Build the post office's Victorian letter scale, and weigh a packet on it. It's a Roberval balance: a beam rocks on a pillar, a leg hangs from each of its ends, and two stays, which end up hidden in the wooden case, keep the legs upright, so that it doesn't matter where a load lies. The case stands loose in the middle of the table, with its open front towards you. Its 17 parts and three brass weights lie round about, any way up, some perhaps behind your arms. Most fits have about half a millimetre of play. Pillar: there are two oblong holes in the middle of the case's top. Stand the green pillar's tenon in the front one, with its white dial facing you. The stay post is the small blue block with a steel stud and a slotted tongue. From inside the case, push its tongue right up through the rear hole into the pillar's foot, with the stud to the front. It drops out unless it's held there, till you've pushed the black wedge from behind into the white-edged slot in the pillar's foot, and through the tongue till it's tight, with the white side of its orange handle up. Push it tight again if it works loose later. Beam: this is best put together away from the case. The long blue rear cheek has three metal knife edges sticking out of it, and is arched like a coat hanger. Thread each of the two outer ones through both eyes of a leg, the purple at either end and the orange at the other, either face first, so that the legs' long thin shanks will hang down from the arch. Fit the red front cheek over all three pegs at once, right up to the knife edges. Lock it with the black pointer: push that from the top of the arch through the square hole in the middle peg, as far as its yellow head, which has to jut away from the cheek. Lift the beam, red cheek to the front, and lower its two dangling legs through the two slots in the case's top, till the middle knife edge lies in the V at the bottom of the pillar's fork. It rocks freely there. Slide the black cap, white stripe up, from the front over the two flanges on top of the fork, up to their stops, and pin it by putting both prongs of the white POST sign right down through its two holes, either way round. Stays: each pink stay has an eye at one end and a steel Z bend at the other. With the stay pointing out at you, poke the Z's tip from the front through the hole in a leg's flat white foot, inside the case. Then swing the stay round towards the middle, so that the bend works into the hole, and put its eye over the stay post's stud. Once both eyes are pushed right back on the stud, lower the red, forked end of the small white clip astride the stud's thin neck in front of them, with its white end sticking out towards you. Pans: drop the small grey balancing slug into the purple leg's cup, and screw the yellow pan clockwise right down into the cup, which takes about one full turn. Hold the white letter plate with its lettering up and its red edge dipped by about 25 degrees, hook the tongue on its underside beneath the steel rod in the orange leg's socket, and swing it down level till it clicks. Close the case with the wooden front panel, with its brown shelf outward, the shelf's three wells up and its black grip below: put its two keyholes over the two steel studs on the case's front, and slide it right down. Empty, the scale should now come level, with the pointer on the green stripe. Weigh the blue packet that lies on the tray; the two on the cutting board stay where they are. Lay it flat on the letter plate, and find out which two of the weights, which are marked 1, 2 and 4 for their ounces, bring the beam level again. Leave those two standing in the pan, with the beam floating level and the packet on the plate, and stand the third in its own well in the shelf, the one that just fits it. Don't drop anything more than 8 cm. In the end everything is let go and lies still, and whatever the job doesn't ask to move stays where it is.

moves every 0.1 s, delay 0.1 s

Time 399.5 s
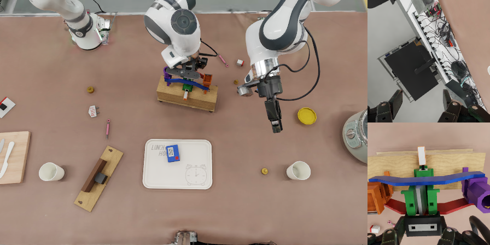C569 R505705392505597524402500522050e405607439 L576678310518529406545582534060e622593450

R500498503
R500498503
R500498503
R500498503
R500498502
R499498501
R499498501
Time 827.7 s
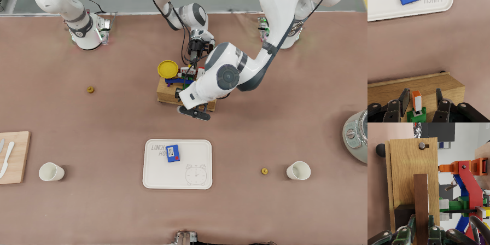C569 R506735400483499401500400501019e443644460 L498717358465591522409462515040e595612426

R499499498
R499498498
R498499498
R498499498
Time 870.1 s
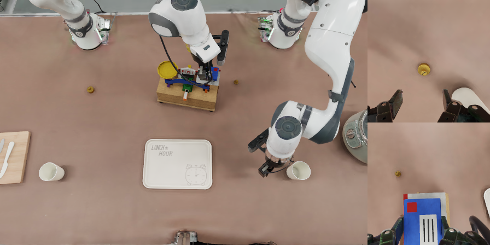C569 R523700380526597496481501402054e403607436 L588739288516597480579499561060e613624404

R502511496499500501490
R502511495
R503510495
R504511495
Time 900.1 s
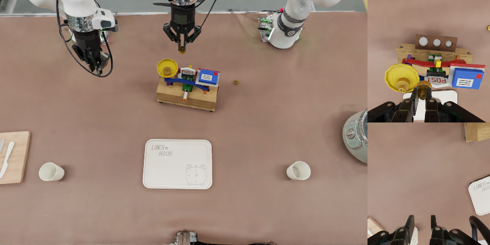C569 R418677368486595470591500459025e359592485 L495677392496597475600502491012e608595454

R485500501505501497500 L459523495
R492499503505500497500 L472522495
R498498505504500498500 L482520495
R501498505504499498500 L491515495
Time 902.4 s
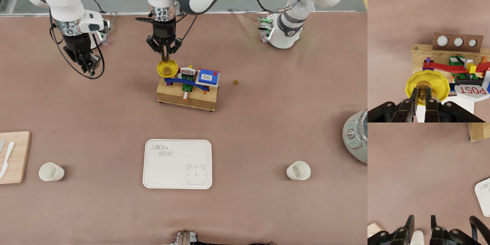C569 R412677368488596475590500457025e358592486 L480690390496597475599501489012e595603444

R502499500 L504499501
R502500500 L504499501
R502500500 L504499501
R502500500 L504499501
R502500500 L503502500
R502500500 L502504499
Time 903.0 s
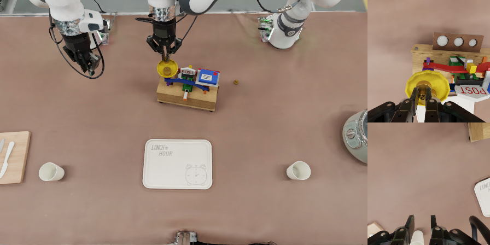C569 R412677368489596476590500457025e358592486 L480691390496597475599501489012e595603444

L502506498
L501508498
L501509498
L500510499
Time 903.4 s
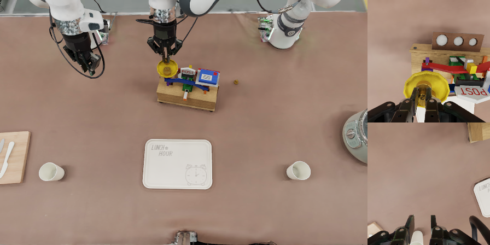C569 R413677368489596476590500457025e358592486 L481692390496597474599501488012e595603444

L499508500
L499509500
L498510500
L498508500
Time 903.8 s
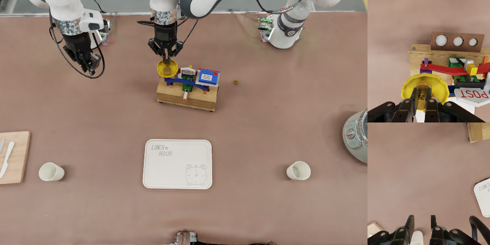C569 R413677368489596476590500457025e358592486 L481694390496597474599500488012e595603444

L498509500
L497510500
L497508500
L497507500
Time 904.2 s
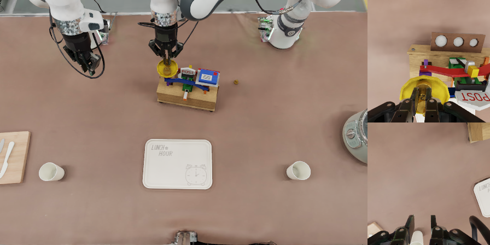C569 R413677368489596476590500457025e358592486 L482696390496597474599500487012e595603444

L497505500
L498504500
L498503500
L498503500
L498503500
L498503500
L498503500
L498503500
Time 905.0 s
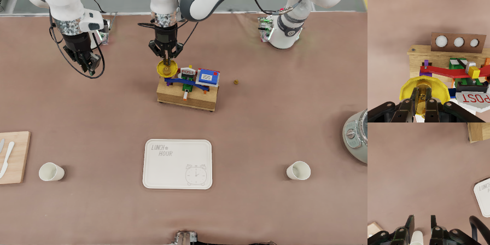C569 R413677368489596476590500457025e358592486 L481696390496597474599500487012e595603444

L498503500
L498502500
hold
hold
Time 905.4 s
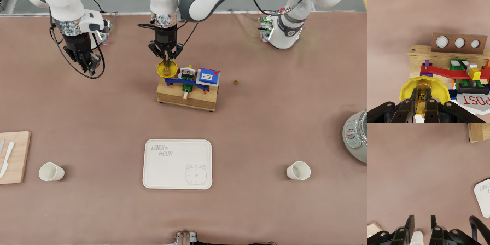C569 R413677368489596476590500457025e358592486 L481697390496597474599500488012e594603444

hold
L499499499
L499499499
L499499499
L499499499
L499499499
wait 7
L500501501
hold
hold
hold
hold
L501500500500500500514
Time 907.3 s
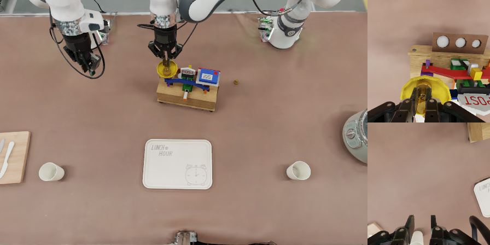C569 R413677368489596476590500457025e358592486 L481698390496597474599501488012e594604443

L501500500500500500513
L501500500500500500513
L501500500500500500506
hold
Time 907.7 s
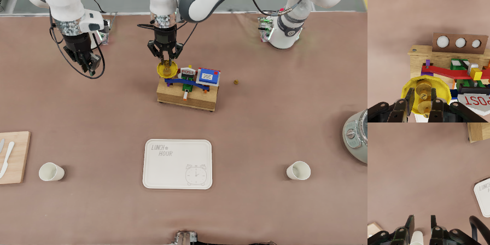C569 R413677368489596476590500457025e358592486 L481698390496597474599501488025e594604443

hold
hold
hold
hold
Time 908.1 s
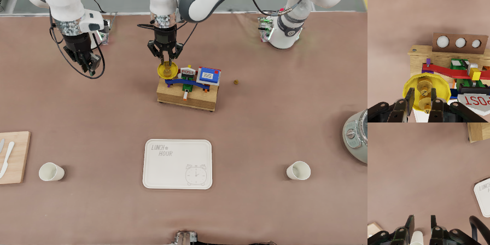C569 R413677368489596476590500457025e358592486 L481698390496597474599501488025e594604443

hold
hold
hold
hold
hold
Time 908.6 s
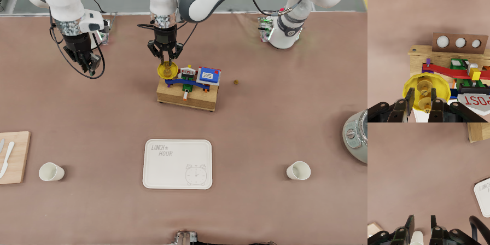C569 R413677368489596476590500457025e358592486 L481698390496597474599501488025e594604443

hold
hold
hold
hold
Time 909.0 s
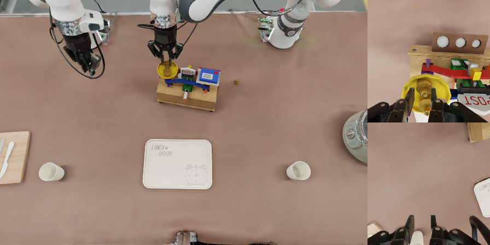C569 R413677368489596476590500457025e358592486 L481698390496597474599501488025e594604443

hold
L501494501500500500512
L501488501500500500512
L501480502500500500512
L501472503
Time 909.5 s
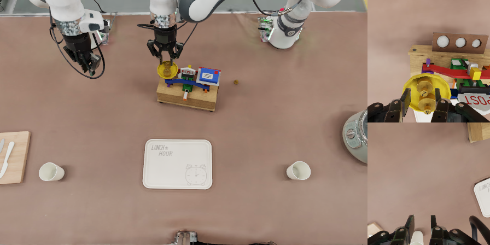C569 R413677368489596476590500457025e358592486 L481697390496597474599501488037e594603444

L511466509500499499500
L520462515500498498500
L536462523500496498500
L549464530501494498500
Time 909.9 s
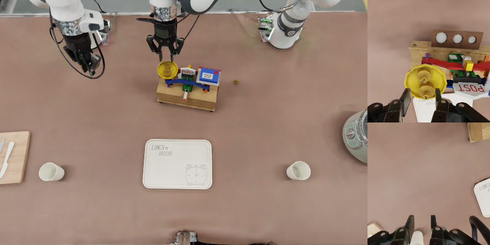C569 R413677368489596476590500457025e358592486 L482689389496596472599501489037e597601446

L566477536499489498500
L579489538498484498500
L586507536497482498500
L589519534497481498500
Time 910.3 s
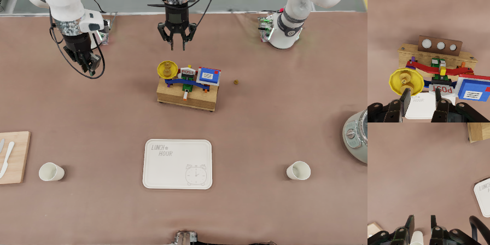C569 R413677368489596476590500457025e358592486 L496682397501595469600499499037e607595455

L587531529496479498500
L582537525496478499500
L576544521495477500500
L572546516494477500500
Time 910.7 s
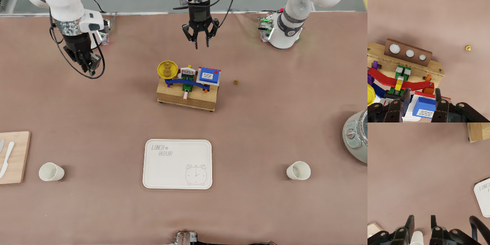C569 R413677368489596476590500457025e358592486 L520691404511593466598496521037e619592466

L568549510493477499500
L565551505492477499500
L561553500492478499500
L558554496492479499500
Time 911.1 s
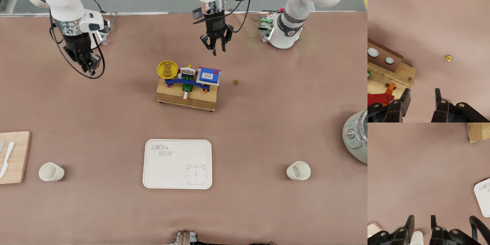C569 R413677368489596476590500457025e358592486 L539707408522591465590495544037e623591470

L551553494493481499500
L545553493495483499500
L535551494496486500500
L528550494497487500500
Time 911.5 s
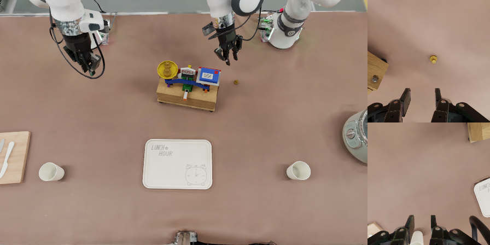C569 R413677368489596476590500457025e358592486 L554722406531588463579498561037e621591468

L521544495498490500500
L516539495499492500500
L511530496500495500500
L509523496500496500500
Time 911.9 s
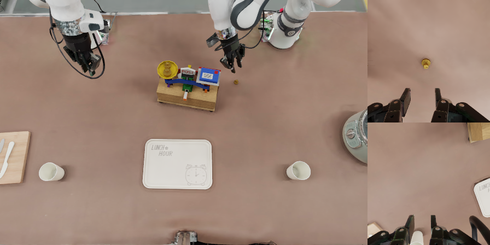C569 R413677368489596476590500457025e358592486 L561734405535586463573500568037e616592461

L506514497
L503508497
L501503498
L500502498
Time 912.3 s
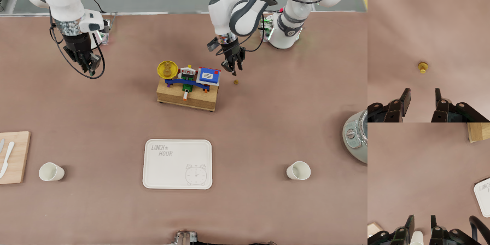C569 R413677368489596476590500457025e358592486 L563739405536586464571499570037e613593458

L501502497
L501502498
L501502498
L501502498
L501502498
L501502498
L501502498
L501502499
hold
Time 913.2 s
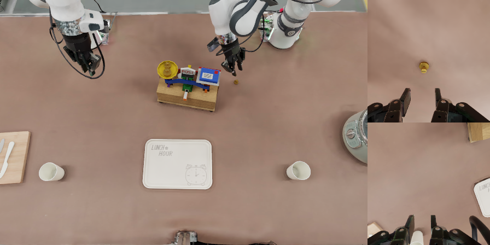C569 R413677368489596476590500457025e358592486 L563739404536586464571500570037e613593458

hold
hold
hold
hold
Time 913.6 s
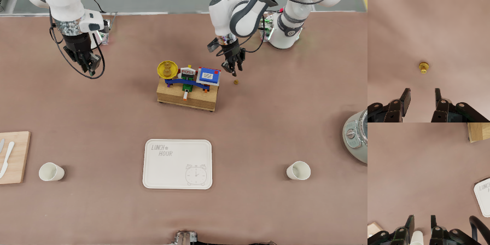C569 R413677368489596476590500457025e358592486 L563739404536586464571500571037e613593457

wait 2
L498508501
L495516502
L494524503
L494528504
L494525502
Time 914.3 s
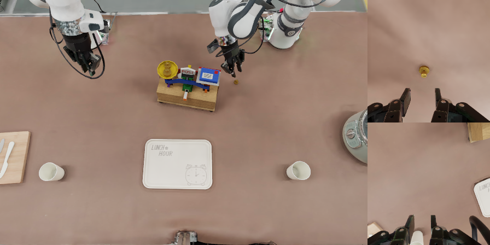C569 R413677368489596476590500457025e358592486 L563743404535586463571501570037e611594455

L495520498
L496515494
L497511491
L498509491
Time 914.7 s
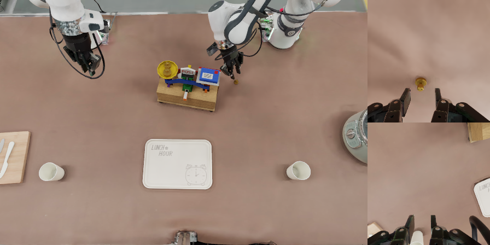C569 R413677368489596476590500457025e358592486 L563749405535586464571500570037e607596450

L498506492
L498506493
L498507493
L498507492
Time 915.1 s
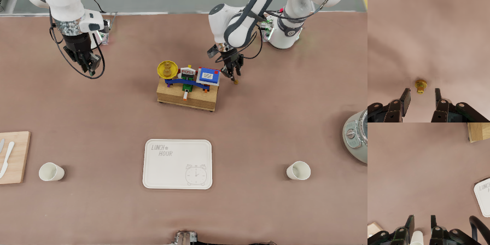C569 R413677368489596476590500457025e358592486 L564751404535586464571500570037e605597448

L498506493
L497504494
L496502495
L496500495
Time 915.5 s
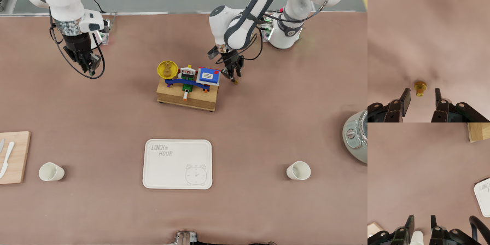C569 R413677368489596476590500457025e358592486 L564753404535587465571500570037e604598446

L496499495
L496500495
L498500496
L498500496
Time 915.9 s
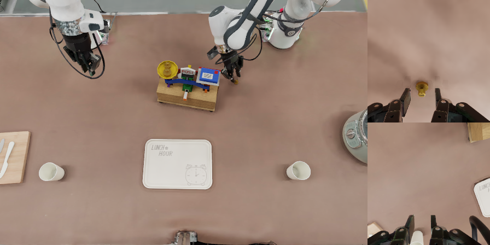C569 R413677368489596476590500457025e358592486 L564753403535587464571500570037e604598446

L498500497
L498500497
L498500497
L498500497
L498500497
L499500497
L500500498
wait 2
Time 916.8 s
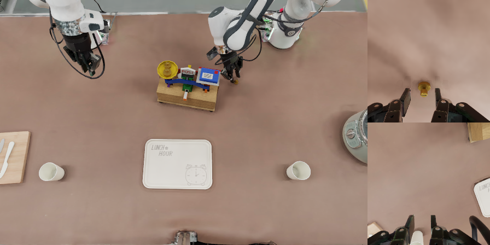C569 R413677368489596476590500457025e358592486 L563753403535587465571500571037e604598446

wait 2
L501501498
L502504497
L503506497
L503507498500501499500
L502506499
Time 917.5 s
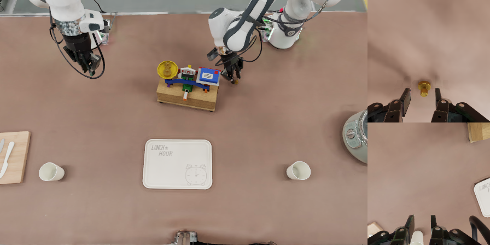C569 R413677368489596476590500457025e358592486 L564754402536586464571500570037e603599445

L500504500
L499502501
L498501501
hold
